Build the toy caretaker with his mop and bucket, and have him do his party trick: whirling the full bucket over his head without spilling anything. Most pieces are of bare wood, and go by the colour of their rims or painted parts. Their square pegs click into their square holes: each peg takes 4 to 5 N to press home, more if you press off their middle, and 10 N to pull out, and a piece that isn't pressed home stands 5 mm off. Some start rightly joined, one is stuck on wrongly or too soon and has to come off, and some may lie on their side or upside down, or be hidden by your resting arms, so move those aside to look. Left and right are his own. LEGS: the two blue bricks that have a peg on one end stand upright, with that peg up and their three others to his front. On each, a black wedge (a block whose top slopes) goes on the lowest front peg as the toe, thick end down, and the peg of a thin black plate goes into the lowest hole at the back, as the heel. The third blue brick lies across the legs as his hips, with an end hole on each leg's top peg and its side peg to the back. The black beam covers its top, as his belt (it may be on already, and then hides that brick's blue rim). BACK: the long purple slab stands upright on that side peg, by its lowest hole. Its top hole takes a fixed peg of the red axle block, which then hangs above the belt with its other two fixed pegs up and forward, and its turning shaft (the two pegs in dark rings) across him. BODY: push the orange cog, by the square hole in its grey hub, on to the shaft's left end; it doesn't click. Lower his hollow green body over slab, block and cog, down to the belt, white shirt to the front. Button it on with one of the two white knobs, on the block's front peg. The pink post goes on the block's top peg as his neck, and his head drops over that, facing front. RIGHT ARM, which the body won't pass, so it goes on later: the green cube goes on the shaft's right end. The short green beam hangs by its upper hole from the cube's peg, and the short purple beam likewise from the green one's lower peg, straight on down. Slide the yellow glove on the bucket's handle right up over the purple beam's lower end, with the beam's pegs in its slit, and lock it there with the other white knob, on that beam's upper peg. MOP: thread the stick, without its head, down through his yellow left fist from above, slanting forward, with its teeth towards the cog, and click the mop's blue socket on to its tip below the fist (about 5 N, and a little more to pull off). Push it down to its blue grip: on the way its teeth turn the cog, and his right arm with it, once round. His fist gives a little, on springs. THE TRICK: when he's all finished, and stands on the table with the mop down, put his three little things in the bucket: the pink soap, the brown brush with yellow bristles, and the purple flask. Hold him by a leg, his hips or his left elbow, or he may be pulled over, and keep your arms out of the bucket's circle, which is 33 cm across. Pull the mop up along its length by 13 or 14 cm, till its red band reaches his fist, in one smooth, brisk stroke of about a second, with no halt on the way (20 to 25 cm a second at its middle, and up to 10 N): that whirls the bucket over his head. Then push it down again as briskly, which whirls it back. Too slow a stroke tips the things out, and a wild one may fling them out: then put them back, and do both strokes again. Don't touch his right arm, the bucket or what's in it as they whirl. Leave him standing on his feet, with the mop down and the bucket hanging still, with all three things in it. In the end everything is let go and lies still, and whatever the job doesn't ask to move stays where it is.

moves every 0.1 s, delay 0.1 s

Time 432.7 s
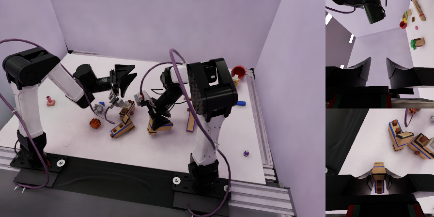C546 R487668386435572474465503594031 L473631430598485509512594531049

hold
R500503500
R500507500
R500511500
R500513500
R500512501
R500510502
R500508502
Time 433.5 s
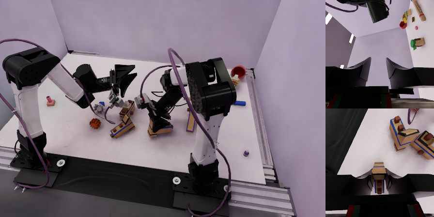C546 R487671386436571473465504594031 L473631430598485509512594531049

R500508502
R500507502
R500505502
R500504501
R500503501
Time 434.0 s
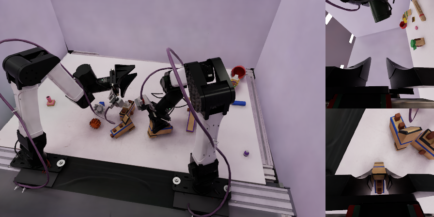C546 R487673386435571473465503594031 L473631430598485509512594531049

R501502500
R501502500
hold
hold
hold
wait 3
